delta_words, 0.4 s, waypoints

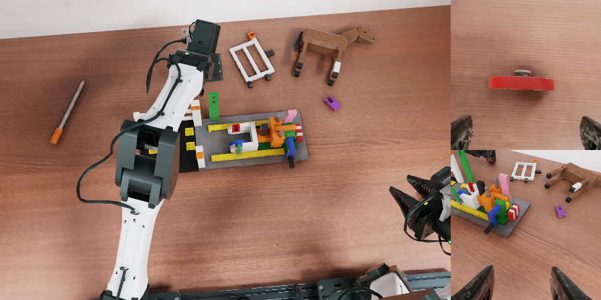R 352 691 171, -47 45 76, 85 0 53, 39. L -61 865 532, -7 85 52, 99 0 12, 72. Camera 910, 1 94 33, 100 -1 0

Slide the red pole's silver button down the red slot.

R right 0 tipaway 0 open 1 L left 6 down 16 away 19 tipaway 1 cw 1 close 1
